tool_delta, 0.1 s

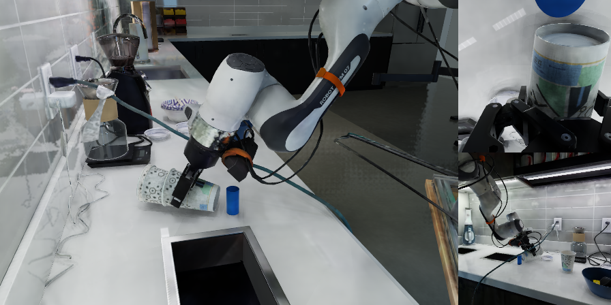R -108 404 718, -41 89 19, -24 10 -97, 78. Camera 443, 0 39 92, 100 0 0

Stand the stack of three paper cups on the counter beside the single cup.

R485502481501500498499
